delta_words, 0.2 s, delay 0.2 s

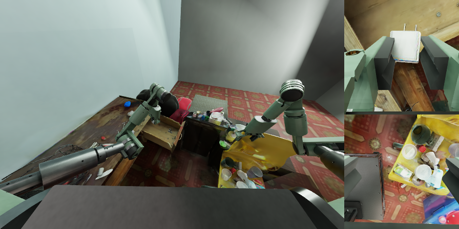R 446 524 327, -1 100 3, 100 1 -1, 75. L -142 569 524, -15 97 17, 69 23 -68, 24. Base. Camera 630, 0 68 73, 100 0 0

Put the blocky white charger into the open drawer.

R right 0 L left 13 down 104 away 14 tipaway 5 ccw 22 tipleft 3 close 5 B500500499
